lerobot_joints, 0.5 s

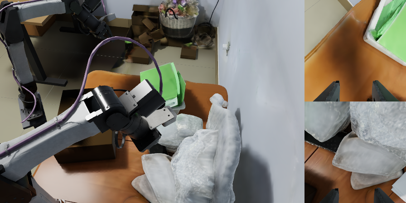R joints 2 86 98 -74 -5 0, 342 -281 306, 46 11 -88, 9 -99 -8, 29. L joints 14 99 92 -50 27 -8, 439 337 250, 58 -33 -74, 7 -89 45, 27. Camera 166 -622 877, 31 60 -74, 89 -46 0
{"right_j1.pos": 2.4, "right_j2.pos": 86.2, "right_j3.pos": 98.4, "right_j4.pos": -74.2, "right_j5.pos": -5.1, "right_j6.pos": -0.2, "right_grip.pos": 33, "left_j1.pos": 13.6, "left_j2.pos": 98.6, "left_j3.pos": 91.8, "left_j4.pos": -49.7, "left_j5.pos": 26.8, "left_j6.pos": -7.7, "left_grip.pos": 30}

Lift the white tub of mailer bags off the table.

{"right_j1.pos": 10.8, "right_j2.pos": 93.5, "right_j3.pos": 104.7, "right_j4.pos": -70.8, "right_j5.pos": -3.4, "right_j6.pos": 8.1, "right_grip.pos": 32, "left_j1.pos": 14.5, "left_j2.pos": 113.5, "left_j3.pos": 96.5, "left_j4.pos": -31.2, "left_j5.pos": 43.0, "left_j6.pos": -19.4, "left_grip.pos": 31}
